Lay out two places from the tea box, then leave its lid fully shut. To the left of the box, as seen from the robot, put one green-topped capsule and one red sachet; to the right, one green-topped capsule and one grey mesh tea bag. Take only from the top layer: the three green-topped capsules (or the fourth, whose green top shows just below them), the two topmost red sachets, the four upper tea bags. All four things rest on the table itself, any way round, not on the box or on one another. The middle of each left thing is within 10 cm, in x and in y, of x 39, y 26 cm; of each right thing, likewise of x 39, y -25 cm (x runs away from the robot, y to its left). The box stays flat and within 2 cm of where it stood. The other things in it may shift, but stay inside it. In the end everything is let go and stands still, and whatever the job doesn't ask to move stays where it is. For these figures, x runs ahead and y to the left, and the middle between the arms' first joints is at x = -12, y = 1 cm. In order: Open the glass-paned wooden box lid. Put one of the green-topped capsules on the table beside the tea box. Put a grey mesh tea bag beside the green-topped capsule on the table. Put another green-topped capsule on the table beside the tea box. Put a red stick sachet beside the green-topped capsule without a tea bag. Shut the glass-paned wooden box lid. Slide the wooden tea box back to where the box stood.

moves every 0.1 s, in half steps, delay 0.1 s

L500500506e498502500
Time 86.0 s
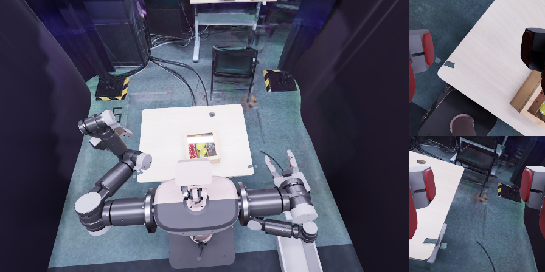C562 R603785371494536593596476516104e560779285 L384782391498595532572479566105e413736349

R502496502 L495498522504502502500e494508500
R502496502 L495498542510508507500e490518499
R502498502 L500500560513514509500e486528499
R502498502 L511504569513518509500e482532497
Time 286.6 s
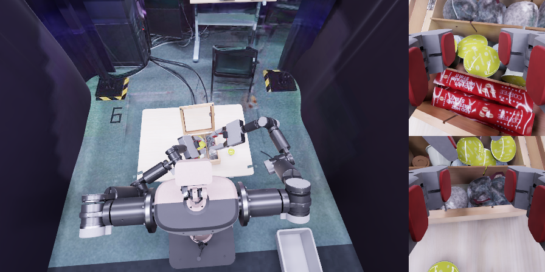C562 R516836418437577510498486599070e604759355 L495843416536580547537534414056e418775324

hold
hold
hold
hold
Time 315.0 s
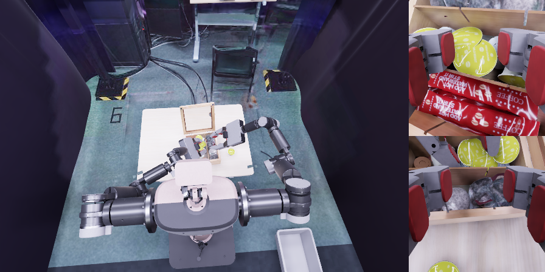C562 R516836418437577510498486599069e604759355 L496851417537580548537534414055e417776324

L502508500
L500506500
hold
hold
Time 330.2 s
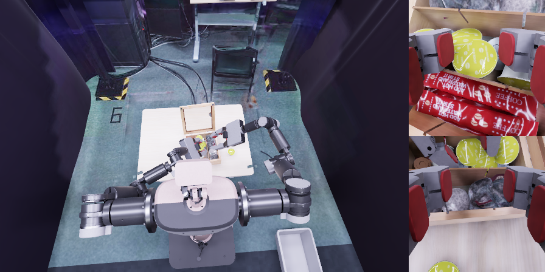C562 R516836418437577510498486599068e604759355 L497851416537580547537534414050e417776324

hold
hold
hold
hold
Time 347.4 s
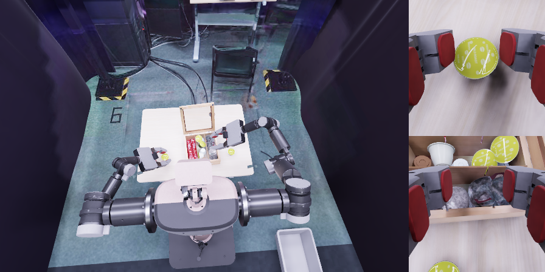C562 R516836418437577510498486599069e604759355 L435856400548577542541522411050e373786299

hold
hold
hold
hold
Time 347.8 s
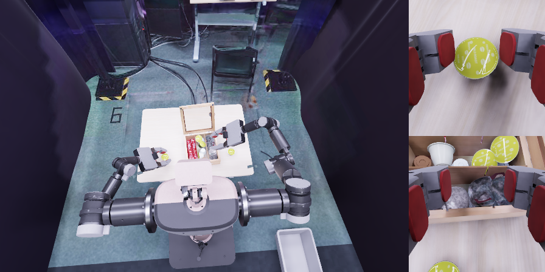C562 R516836418437577510498486599070e604759355 L435856400548577542541522411050e373786299

hold
hold
hold
hold
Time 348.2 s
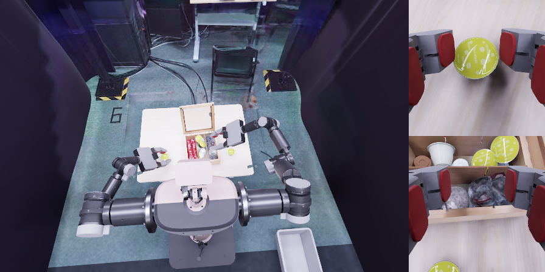C562 R516836418437577510498486599071e604759355 L435856400548577542541522411050e373786299

hold
hold
hold
hold
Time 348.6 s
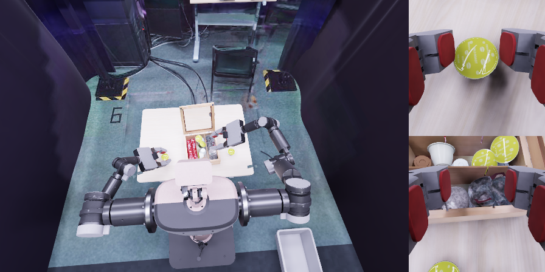C562 R516836418437577510498486599068e604759355 L435856400548577542541522411050e373786299

hold
hold
hold
hold
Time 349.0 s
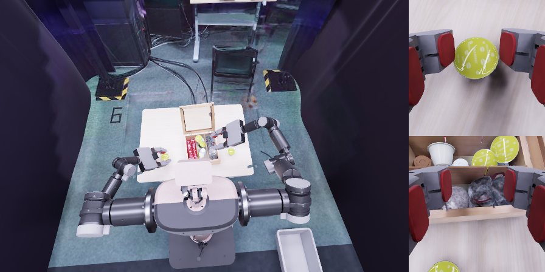C562 R516836418437577510498486599068e604759355 L435856400548577542541522411050e373786299

hold
hold
hold
hold
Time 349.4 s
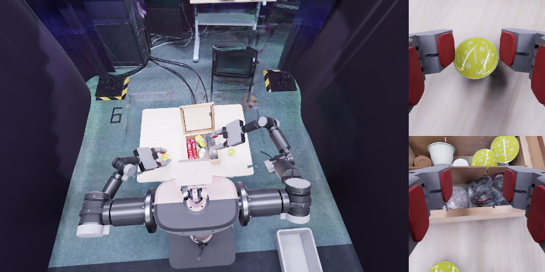C562 R516836418437577510498486599068e604759355 L435856400548577542541522411050e373786299

hold
hold
hold
hold
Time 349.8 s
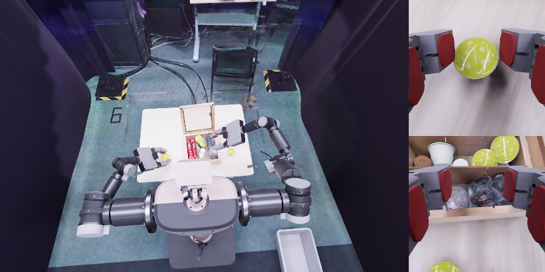C562 R516836418437577510498486599070e604759355 L435856400548577542541522411050e373786299

hold
hold
hold
hold
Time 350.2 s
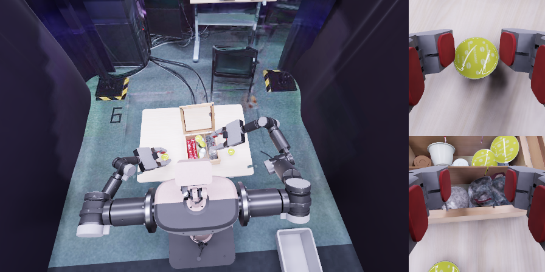C562 R516836418437577510498486599070e604759355 L435856400548577542541522411050e373786299

hold
hold
hold
hold
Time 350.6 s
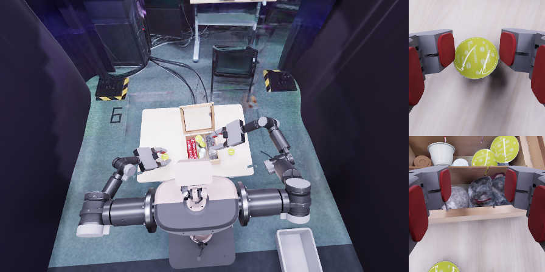C562 R516836418437577510498486599069e604759355 L435856400548577542541522411050e373786299

hold
hold
hold
hold
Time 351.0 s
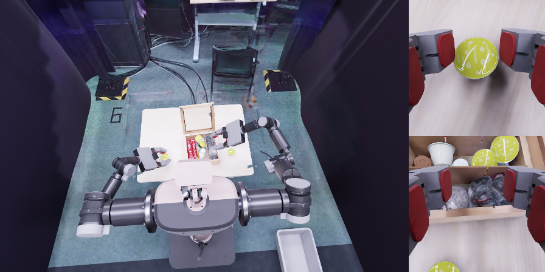C562 R516836418437577510498486599068e604759355 L435856400548577542541522411050e373786299

hold
hold
hold
hold
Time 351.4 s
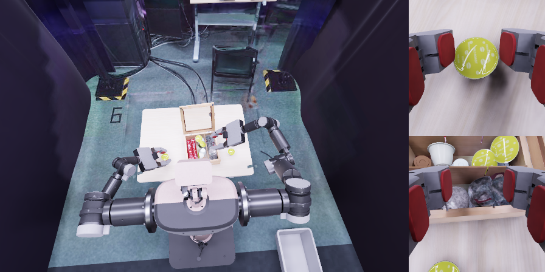C562 R516836418437577510498486599068e604759355 L435856400548577542541522411050e373786299

L500500500500500498521
L500500500500500498521
L500500500500500500506
hold
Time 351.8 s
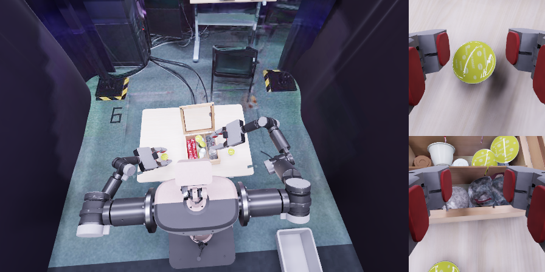C562 R516836418437577510498486599069e604759355 L435856400549577542541522412067e373786299

L496474496
L493448491
L505438488496502506500
L517438485493504510500
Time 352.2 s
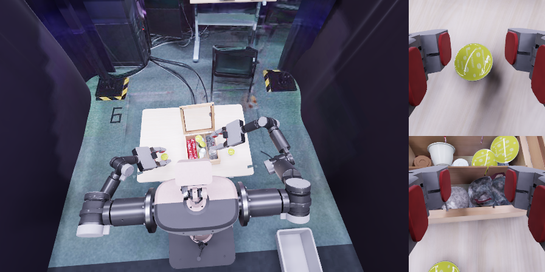C562 R516836418437577510498486599070e604759355 L434850398547578541541521411068e373785302

L545436483491510519500
L574438473484514529500
L594450472484514529500
L598468468486514527500
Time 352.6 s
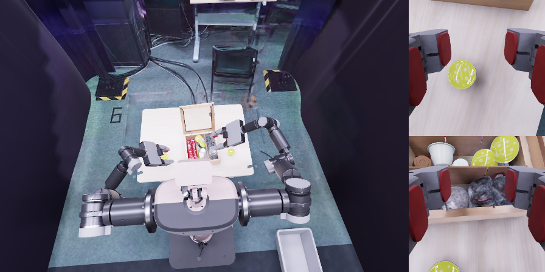C562 R516836418437577510498486599070e604759355 L444838393536589529532517407068e382780320

L607486463486514527500
L611498461486512525500
L611500461486512523500
L607502459486512525500
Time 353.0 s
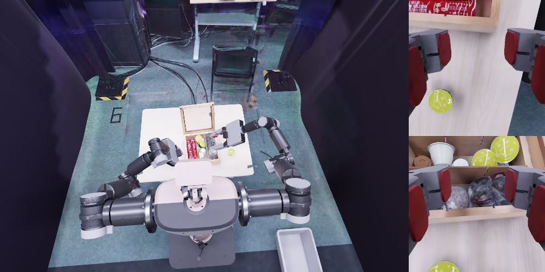C562 R516836418437577510498486599069e604759355 L466836384519597516521512403068e406768336

L582518473491508515500
L559536488495504508500
L526526494
L500508498
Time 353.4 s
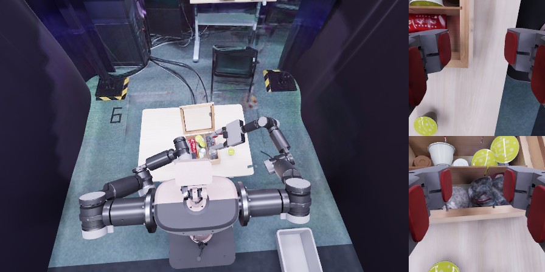C562 R516836418437577510498486599069e604759355 L482842379509599508516507401068e424757338

hold
hold
hold
hold
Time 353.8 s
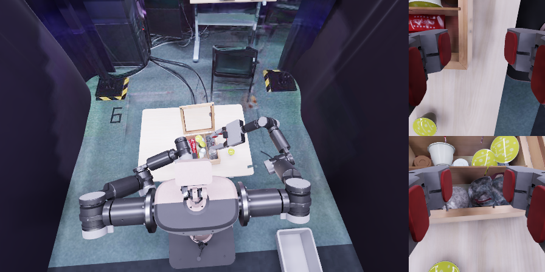C562 R516836418437577510498486599071e604759355 L482842379509599508516507401068e425757338

hold
hold
hold
hold
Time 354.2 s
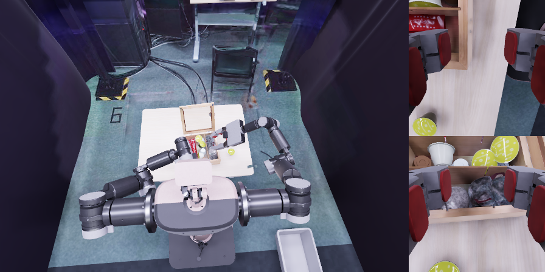C562 R516836418437577510498486599071e604759355 L482841379509599508516507401068e425757338

hold
hold
hold
hold
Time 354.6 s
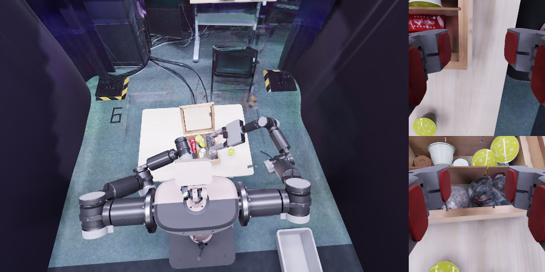C562 R516836418437577510498486599071e604759355 L482841379509599508516507401068e425757338

hold
hold
hold
hold
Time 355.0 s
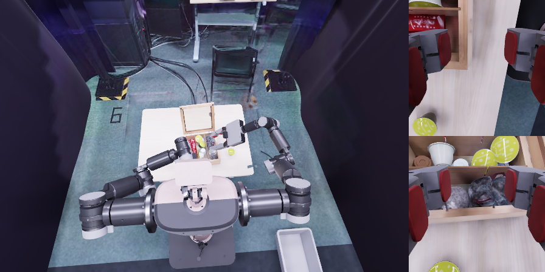C562 R516836418437577510498486599070e604759355 L482841379509599508516507401068e425757338

hold
hold
hold
hold
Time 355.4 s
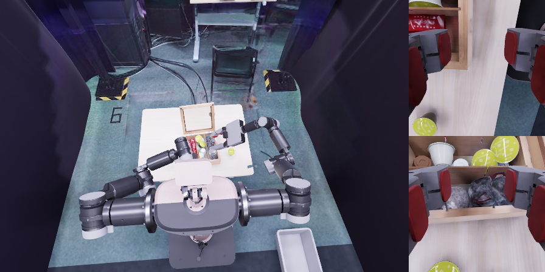C562 R516836418437577510498486599069e604759355 L482841379509599508516507401068e425757338

hold
hold
hold
hold
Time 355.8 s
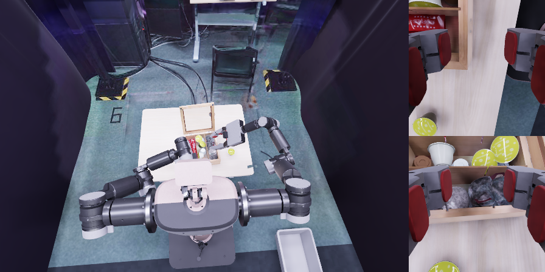C562 R516836418437577510498486599068e604759355 L482841379509599508516507401068e425757338

hold
hold
hold
hold
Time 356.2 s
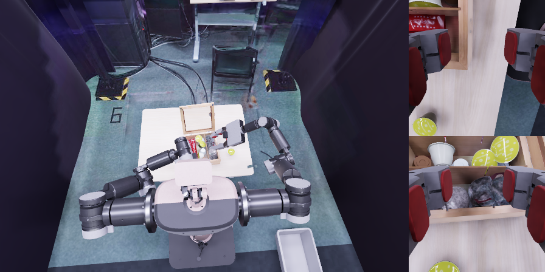C562 R516836418437577510498486599069e604759355 L482841379509599508516507401068e425757338

hold
hold
hold
hold
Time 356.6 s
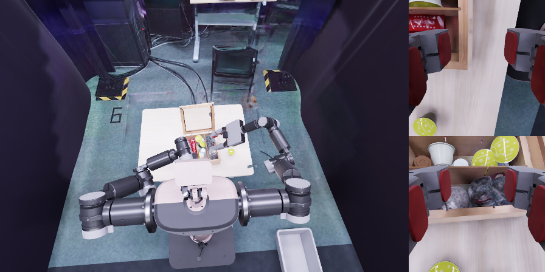C562 R516836418437577510498486599070e604759355 L482841379509599508516507401068e425757338

hold
hold
hold
hold
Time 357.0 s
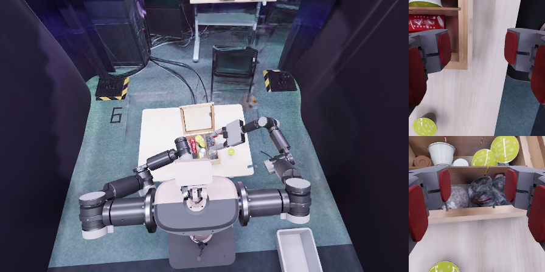C562 R516836418437577510498486599070e604759355 L482841379509599508516507401068e425757338

hold
hold
hold
hold
